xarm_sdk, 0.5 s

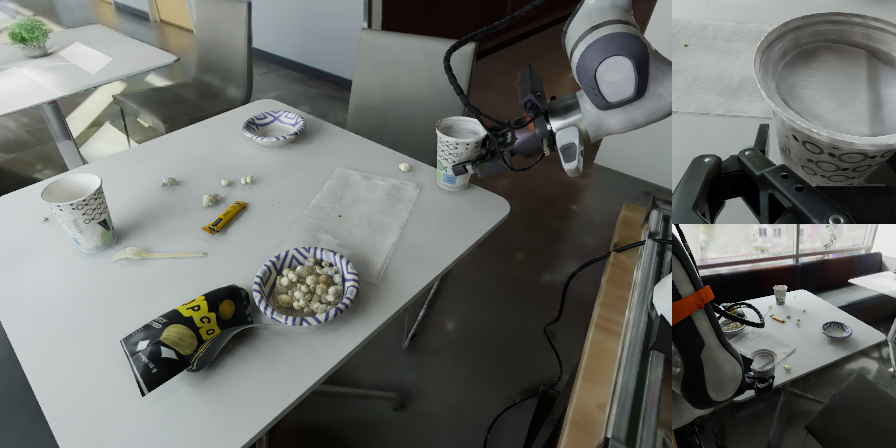R 413 -180 55, 84 27 -48, 31 -95 0, 80. Camera 159 533 482, 48 -62 -62, -81 -59 -3
arm.set_servo_cartesian([412.9, -180.5, 55.3, 179.8, -61.6, 18.4])
arm.set_gripper_position(773)

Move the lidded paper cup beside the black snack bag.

arm.set_servo_cartesian([411.8, -180.8, 58.9, 179.8, -61.1, 18.2])
arm.set_gripper_position(780)
